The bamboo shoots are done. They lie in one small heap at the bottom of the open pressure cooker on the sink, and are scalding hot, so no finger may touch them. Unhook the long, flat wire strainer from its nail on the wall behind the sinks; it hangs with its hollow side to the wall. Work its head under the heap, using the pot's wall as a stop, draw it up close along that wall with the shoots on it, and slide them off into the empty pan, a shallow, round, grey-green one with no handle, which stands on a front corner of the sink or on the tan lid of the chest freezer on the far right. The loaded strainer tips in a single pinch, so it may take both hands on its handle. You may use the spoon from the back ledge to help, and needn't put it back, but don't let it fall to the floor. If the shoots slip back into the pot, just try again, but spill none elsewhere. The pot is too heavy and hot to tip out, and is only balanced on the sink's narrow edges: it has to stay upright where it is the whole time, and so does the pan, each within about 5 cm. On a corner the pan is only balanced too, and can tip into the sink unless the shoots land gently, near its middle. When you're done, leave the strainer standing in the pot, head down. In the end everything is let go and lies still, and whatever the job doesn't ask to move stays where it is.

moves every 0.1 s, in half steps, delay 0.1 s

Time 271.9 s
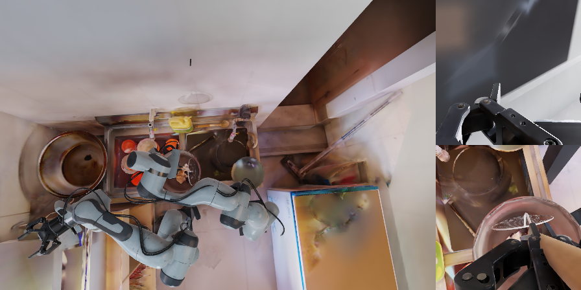C580 R459787266545589494486500401011e532742222 L313718180426471440564493424088e470728171

R482540499
R486540497
R490538497
R492528498
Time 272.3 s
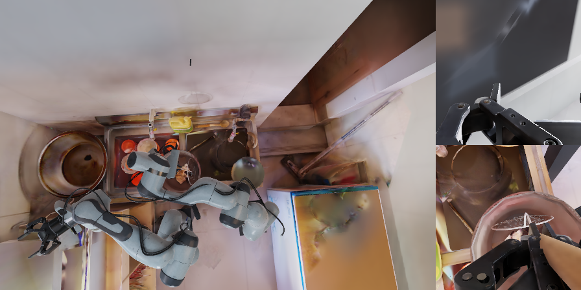C580 R458792267545589495486501401011e532743222 L313718180426471440564493424088e470728171

R494526498
R496524496
R494518494
R496516492
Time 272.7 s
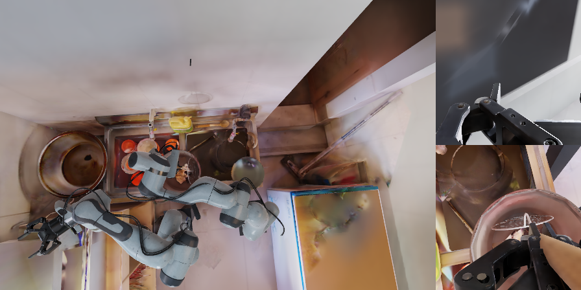C580 R457796267545589495486501401011e532742223 L313719180426471440564493424088e470728171

R494512492
R490510492
R486512493
R480512493
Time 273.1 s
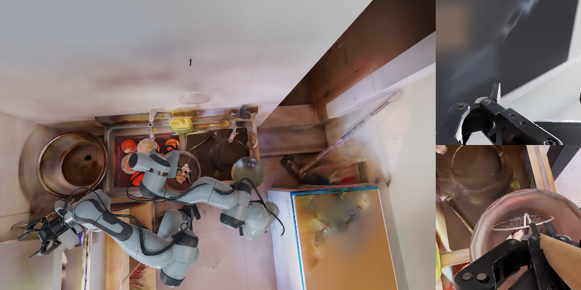C580 R457797267545589495486502401011e532742222 L313719180426471440564493424088e470728171

R474512493
R470512492
R470512492
R470512492
R470512494
R472512495
R472512495
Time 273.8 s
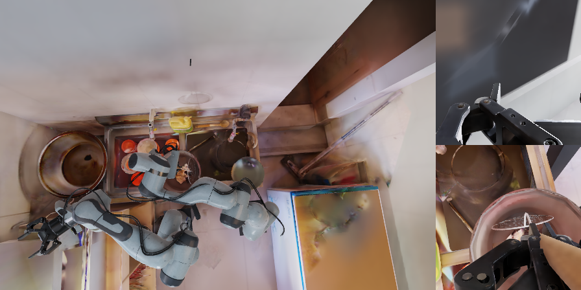C580 R457797267545589496486502401011e532742222 L313719180426471440565493424087e470728171

R474510497
R476510499
R478510501
R480510501
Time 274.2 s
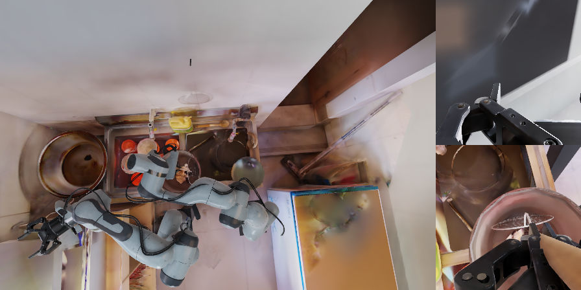C580 R456797266546589496486503401011e531743222 L313719180426471440565493424087e470728171

R480510501
R480510499
R480510499
R484506499
R486502499
R492494500500500504490
R500488500
R522484501499500512490
R546480502499500518490
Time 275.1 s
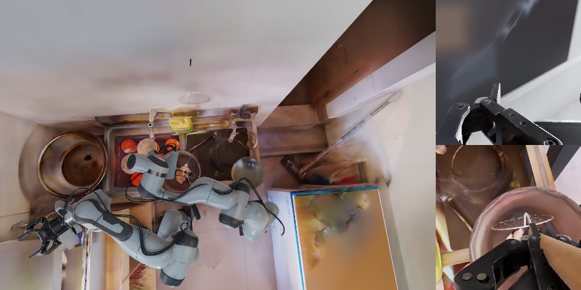C580 R456797266545589496486503401011e532742222 L313719180426471440565493424087e470728171

R578482502496500530490
R606484501496498538490
R598488495498498530490
R603498489501498526490
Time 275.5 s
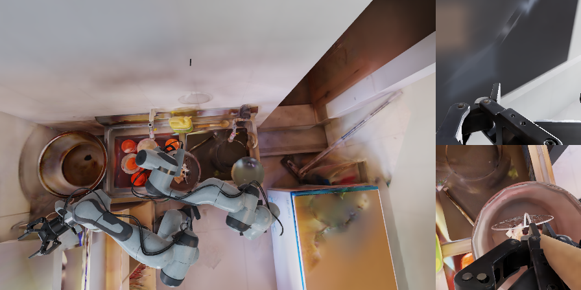C580 R460795269533594494484499401011e541735219 L313719180426471440565493424087e470728171

R597510483503496526490
R567516481501496520490
R541516482501498516490
R509512482499498510490
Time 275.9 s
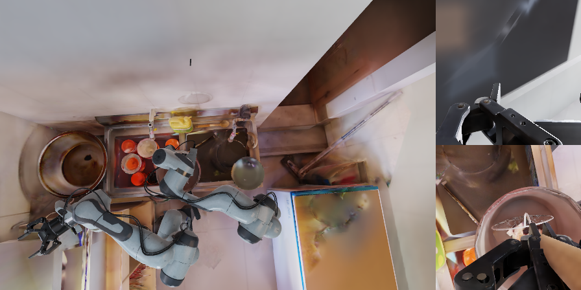C580 R469794269522597494485498401011e554728209 L313719180426471440565493424087e470728171

R487510485500498506490
R473508489498498506490
R463508488
R454506492
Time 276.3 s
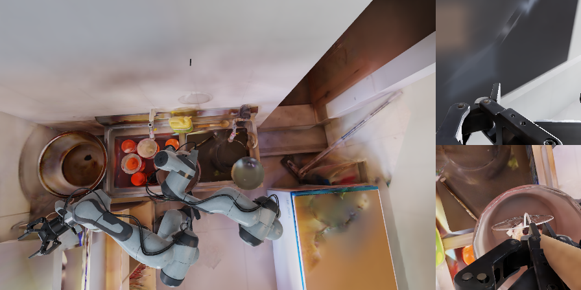C580 R468795267520598495486498401011e555727208 L313719180426471440565493424087e470728171

R448502493
R448500497
R450498499
R456496502
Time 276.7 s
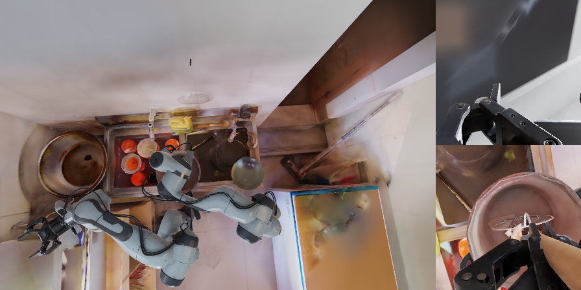C580 R461796266518598494486497401011e552728210 L313719180426471440565493424087e470728171

R460496500
R470496500
R476496501
R478496501
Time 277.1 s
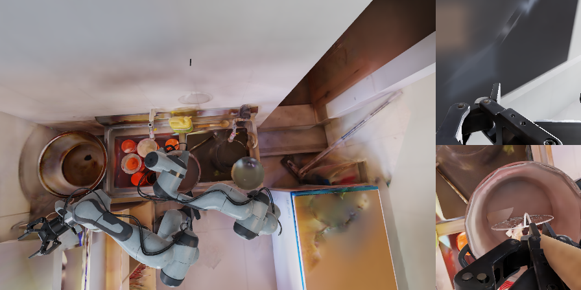C580 R456796266518598494486497401011e548730213 L313719180426471440565493424087e470728171

R476496501
R474496499
R472498499
R470498498
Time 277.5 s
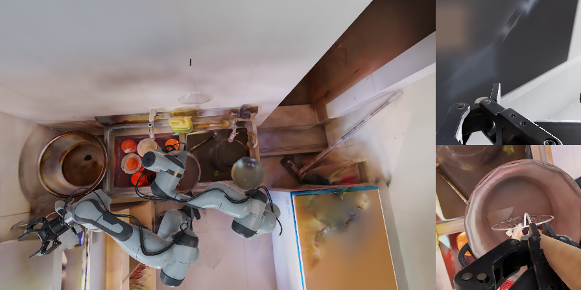C580 R454796266520598494486497401011e546732215 L313719180426471440565493424087e470728171

R474498499
R476498499
R478498499
R480498499
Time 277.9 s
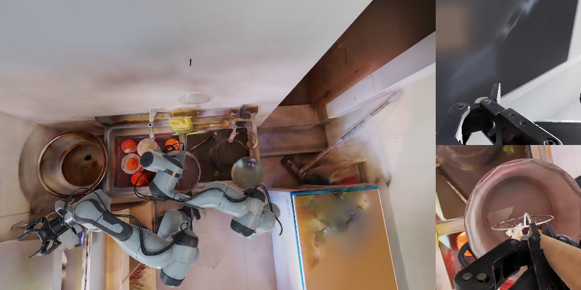C580 R453796266521598494486497401011e545732216 L313719180426471440565493424087e470728171

R480498499
R480498499
R482498499
R482498499
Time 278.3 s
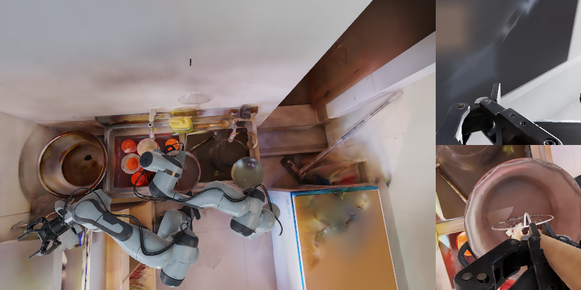C580 R453796266521598494486497401011e545733216 L313719180426471440565493424087e470728171

R484498499
R484498499
R488502499
R494504498
R504510496
R514514495
R542520494499500514490
R570526496499500522490
R594532497498500532490
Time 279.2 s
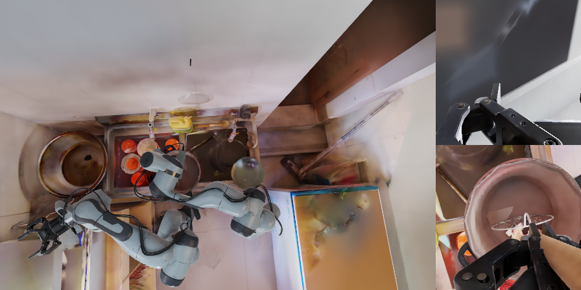C580 R454796266519598494485497401011e547732215 L313719180426471440565493424087e470728171

R610538496500500536490
R608540493500500538490
R609548489502500538490
R609552487502500538490
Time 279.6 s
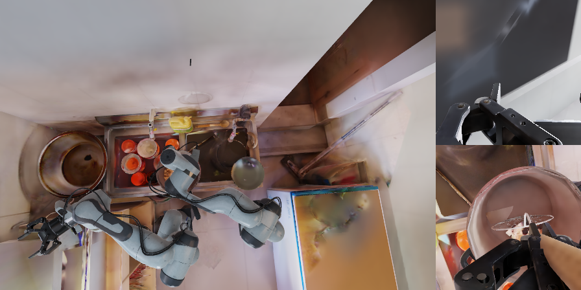C580 R465798268506600492486493401011e559725204 L313719180426471440565493424087e470728171

R607556487502500538490
R603562489502500538490
R593564489500502536490
R583562488500502532490
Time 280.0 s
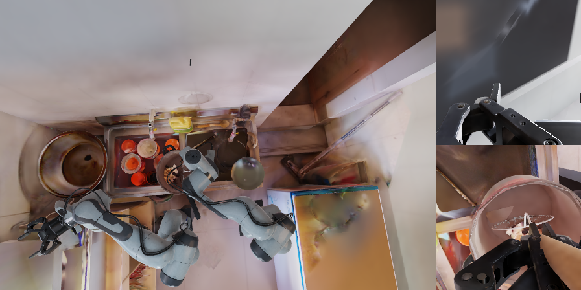C580 R478802268491599492488491401011e570723190 L313719180426471440565493424087e470728171

R569558487501502528490
R555552487501502522490
R545548486501502520490
R539546486501500516490
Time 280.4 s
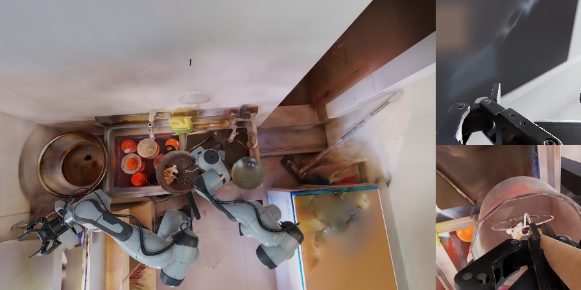C580 R487806268481598492488489401011e576723183 L313719180426471440565493424087e470728171

R535544488501500516490
R531542488501500514490
R529542487501502514490
R529542487499502514490
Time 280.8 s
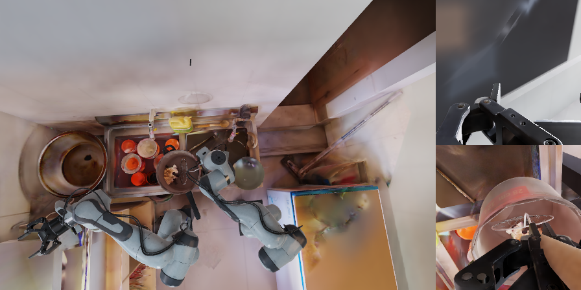C580 R490808268476597492489489401011e579724180 L313719180426471440565493424087e470728171

R527542489499502512490
R523538489499502510490
R517534489499502510490
R513532489500502508490
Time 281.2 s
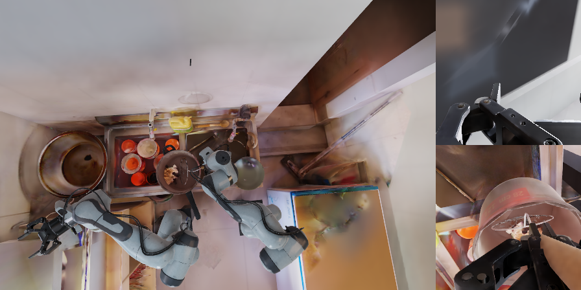C580 R492810268473596492489489401011e580724179 L313719180426471440564493424087e470728171

R513532489500500508490
R511530489500500506490
R511530487500500506490
R511530487500502506490
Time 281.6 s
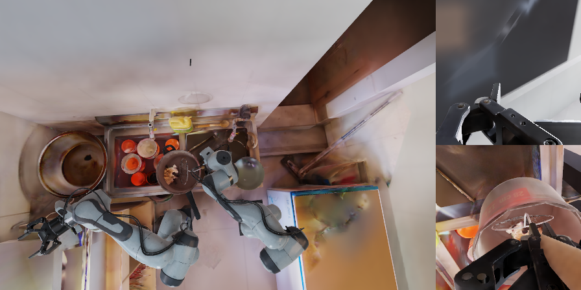C580 R493810268473596492489489401011e580724178 L313719180426471440564493424087e470728171

R511530487500502506490
R511530487500502508490
R513530487499502510490
R513524487499502512490
R515518489499502514490
R519510487499500516490
R523502487499500518490
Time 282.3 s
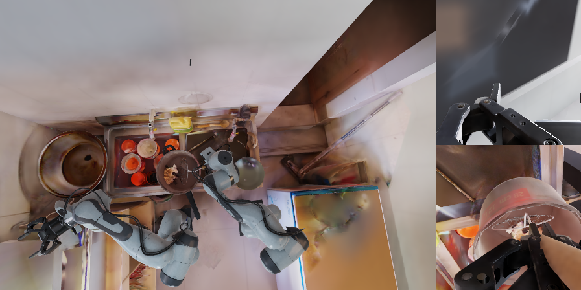C580 R494811269471595492489488401011e581724178 L313719180426471440564493424087e470728171

R529496487499500520490
R535490486501500524490
R539490484501500528490
R541492482501500528490
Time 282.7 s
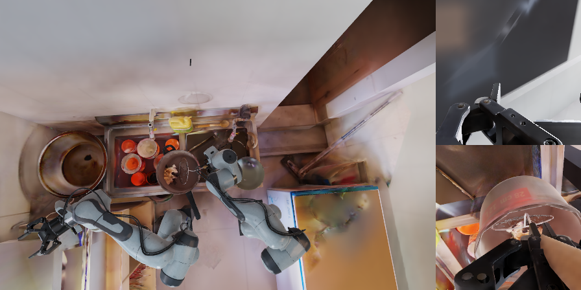C580 R496810269467594491490487401011e582724177 L313719180426471440564493424087e470728171

R535496480501500524490
R531502478501500524490
R527506477501500524490
R527510477501500524490
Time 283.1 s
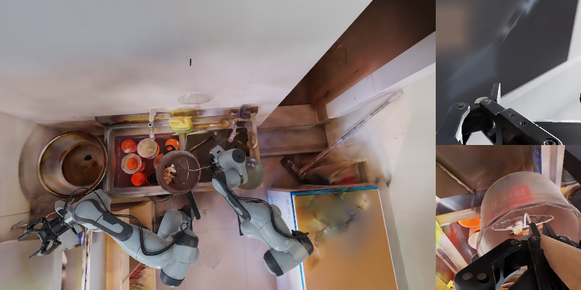C580 R500809270460591491490486401011e586725174 L313719180426471440564493424087e470728171

R527512477501500522490
R527512475499500520490
R527514475499498520490
R523512475499498518490
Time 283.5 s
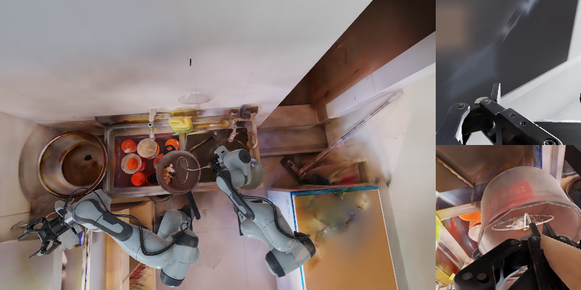C580 R501810270454588491491485402011e588726173 L313719180426471440564493424087e470728171

R519510475501498514490
R517508473501498510490
R513508473501498510490
R513508473500498508490
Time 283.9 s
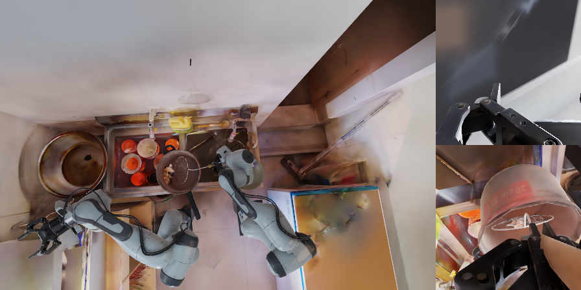C580 R502810270451587491491485402011e589726172 L313719180426471440564493424087e470728171

R515508475500498508490
R515508477500498508490
R513506481
R507506486
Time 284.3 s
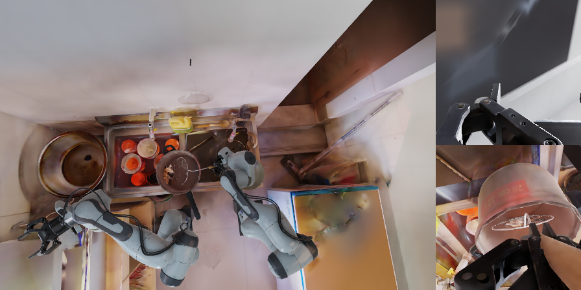C580 R504811268448585491492485401011e590727170 L313719180426471440564493424087e470728171

R502502494
hold
R498500504
R498502504
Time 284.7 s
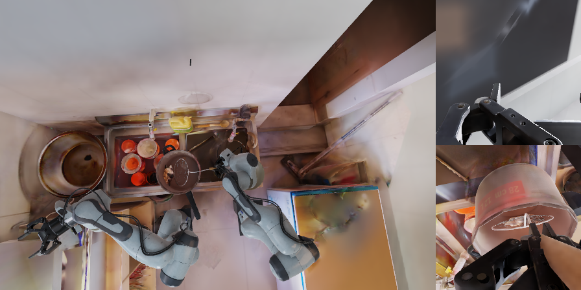C580 R505811267447584491493485401011e592728168 L313719180426471440564493424087e470728171

R498502506
R498502506
R498502506
R498502506
R498500506
R498500504
R498498504
R498498502
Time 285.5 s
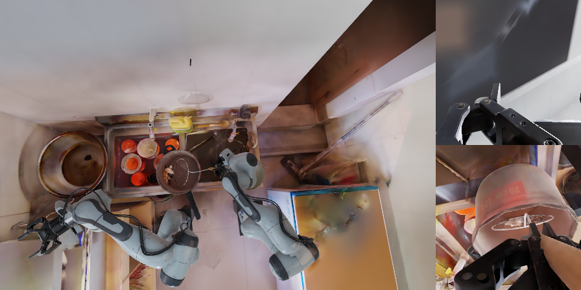C580 R504812267447584491493485401011e592728169 L313719180426471440565493424087e470728171

hold
hold
hold
hold
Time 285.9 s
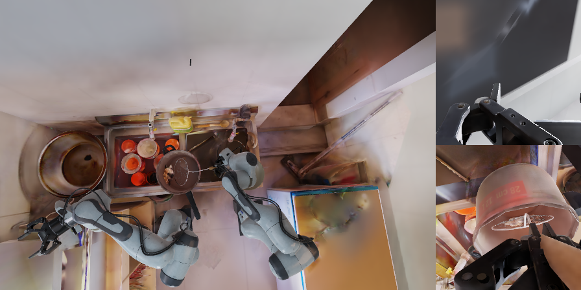C580 R504812267447585491493485401011e591727170 L313719180426471440565493424087e470728171

hold
R496506498
R492512500
R482526499500500502490
R474538501500500506490
R468550500500500506490
R468558500500502506490
R468558498
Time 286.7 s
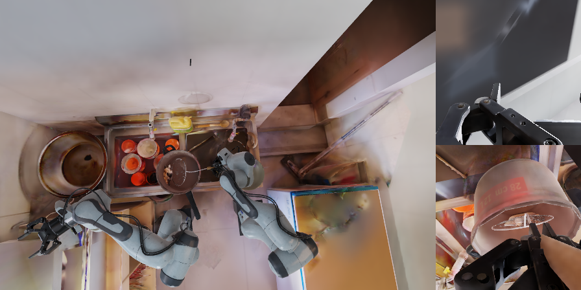C580 R500815268445583490493484401011e590726173 L313719180426471440565493424087e470728171

R468554496502502504490
R468548496502500504490
R468542494
R476530495502500504490
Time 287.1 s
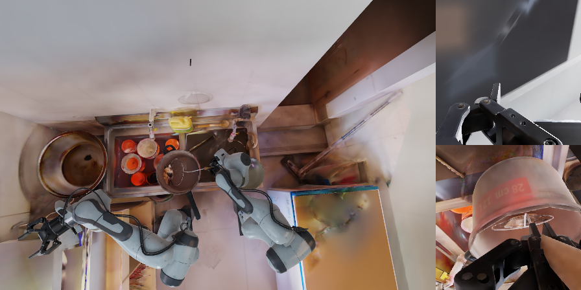C580 R496823268444582490493484402011e588725178 L313719180426471440565493424087e470728171

R478524495502502506490
R482520495502502506490
R484518495502502506490
R488512495
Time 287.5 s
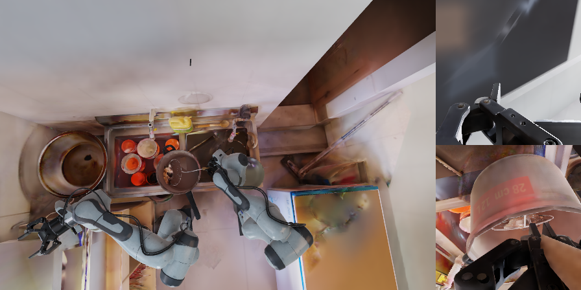C580 R492827268443581490494484402011e585724182 L313719180426471440565493424087e470728171

R488512495
R488512495502500506490
R488512495502500506490
R490512496502500508490
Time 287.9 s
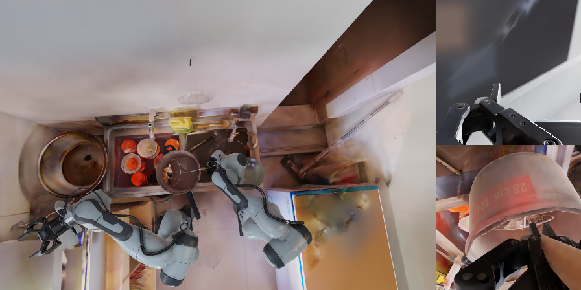C580 R491829268442581490494484402011e584724184 L313719180426471440565493424087e470728171

R490510496502500506490
R494504496
R498502496
R496500494
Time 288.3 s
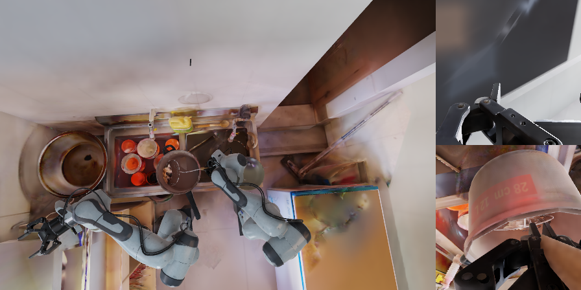C580 R490830268440580490495484401011e583723185 L313719180426471440565493424087e470728171

R496500494
R496500494
R496500494
R496500494
R496498494
R496498494
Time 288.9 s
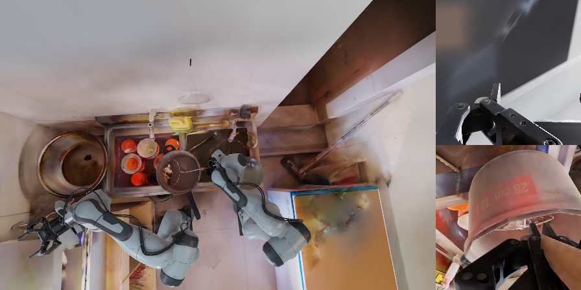C580 R490830268440579490495484401011e584723185 L313719180426471440565493424087e470728171

R498494494
R500492494500502504490
R508486494500502508490
R516480495499502512490
R528474495499502518490
R536468496501502524490
R542466494501502528490
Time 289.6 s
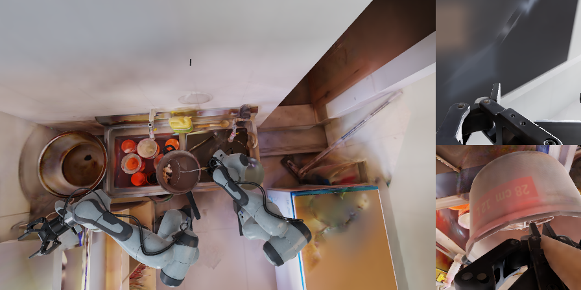C580 R492831268438578490495483402011e584723185 L313719180426471440565493424087e470728171

R545462490498500532490
R545466486498500534490
R543472484498498536490
R543478482498498538490
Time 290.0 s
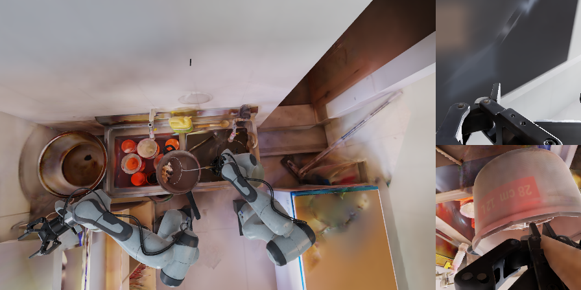C580 R498830270429570491495483402011e588724184 L313719180426471440565493424087e470728171

R541484480498498538490
R539490480498498540490
R537496480498498540490
R535502482498498540490
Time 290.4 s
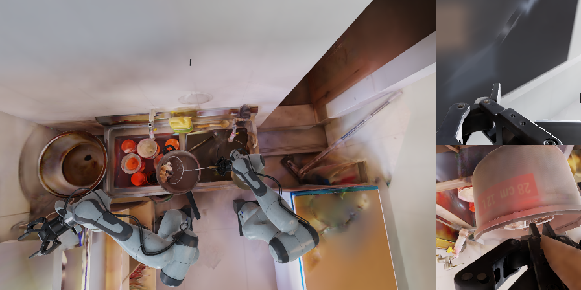C580 R504831270419558491498482402011e592725185 L313719180426471440565493424087e470728171

R531510484498496540490
R525518485496496540490
R519520487496496536490
R511518487497496528490
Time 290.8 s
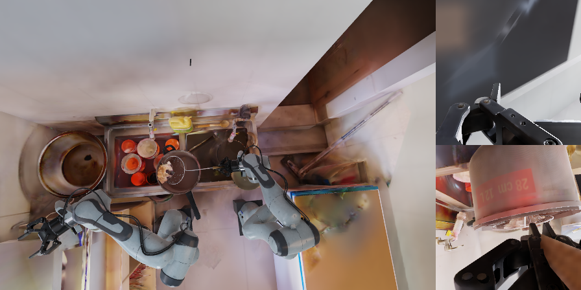C580 R509833269410543492501482402011e592724190 L313719180426471440565493424087e470728171

R505512488497496528490
R501502488496496530490
R499488490497496528490
R500478492495496526490
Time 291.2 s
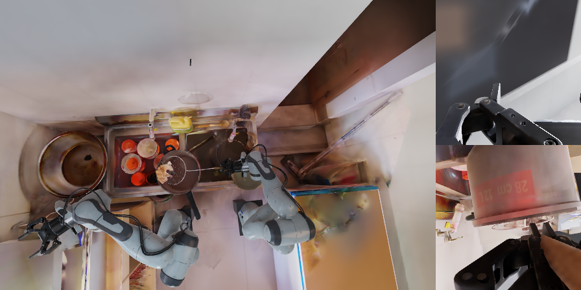C580 R511837269406533492503482402011e587724198 L313719180426471440565493424087e470728171

R498470492495496518490
R499462490495496516490
R497464488497496512490
R497466484495496512490
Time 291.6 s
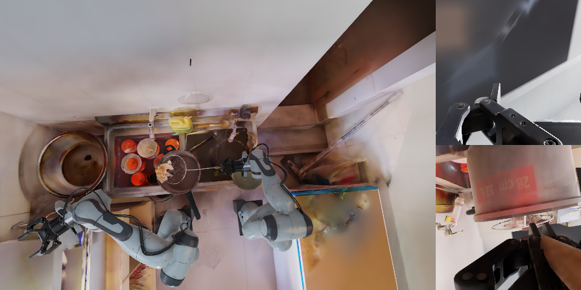C580 R511836270405529492503483402011e584724202 L313719180426471440565493424087e470728171

R497470480495496512490
R497470480495496512490
R497470478495496512490
R497470480495496512490
R499474482496496510490
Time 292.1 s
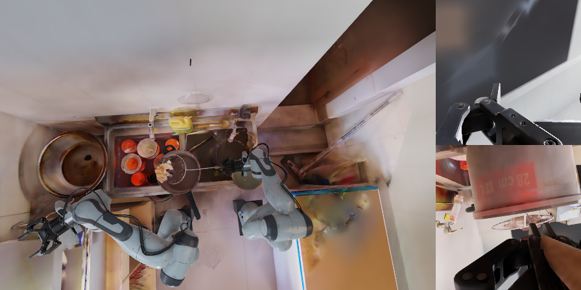C580 R511835270404527491504483402011e585724202 L313719180426471440565493424087e470728171

R501482484496498506490
R503490488
R504496490
R504498492
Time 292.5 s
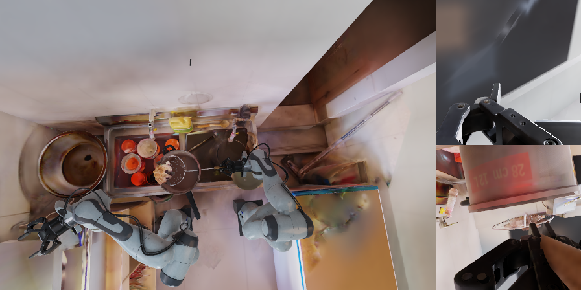C580 R510833269403523490506482402011e585724201 L313719180426471440565493424087e470728171

R502500494
hold
hold
hold
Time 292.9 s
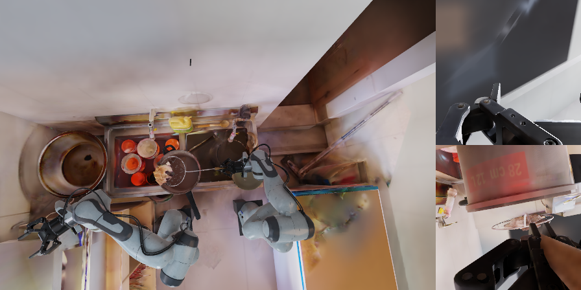C580 R511832268403523490506481402011e586724200 L313719180426471440565493424087e470728171

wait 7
R500504502
R502504502
R502504504
R502502504
hold
hold
hold
hold
hold
R506500500
R512498501
R528494497
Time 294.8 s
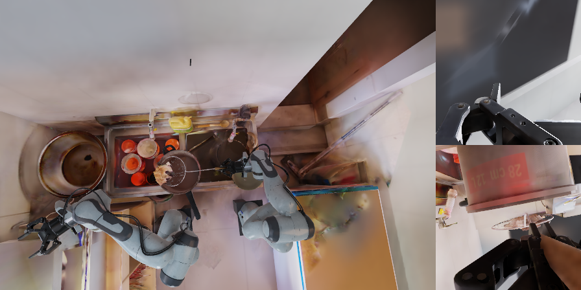C580 R511832268403524490506481402011e586724200 L313719180426471440565493424087e470728171

R542490496
R563482491
R579472486502504504490
R589464480502504506490
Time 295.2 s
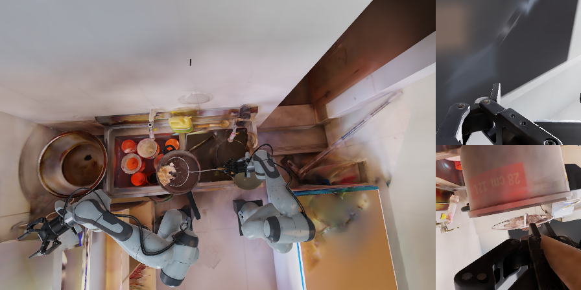C580 R518834267404527489506480402011e588724198 L313719180426471440565493424087e470728171

R593460473501506510490
R582460468501506510490
R578462464501504512490
R576466462499504510490
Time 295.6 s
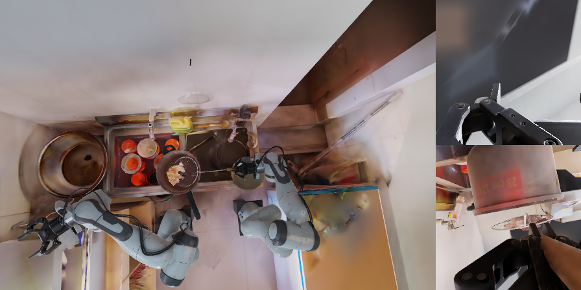C580 R533832266404528492503481402011e592724191 L313719180426471440565493424087e470728171

R580468460499502510490
R556472469499502510490
R557474473501502510490
R561476475501502510490
